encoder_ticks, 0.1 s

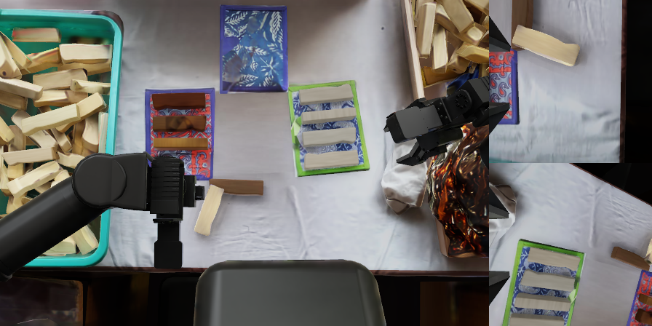R joints -25 -59 42 -104 6 11 78, 371 -247 178, -13 37 -92, 95 32 0, 54. L joints -24 49 -56 -115 -55 -35 -81, 285 157 118, 9 0 -100, 0 100 0, 54. Camera 146 33 1171, 19 0 -98, 0 -100 0
1769,1375,2527,861,2119,2169,2938,54,1775,2601,1407,734,1422,1652,1125,54

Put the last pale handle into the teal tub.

1787,1357,2471,916,2079,2077,2971,55,1784,2565,1329,717,1215,1559,1241,55
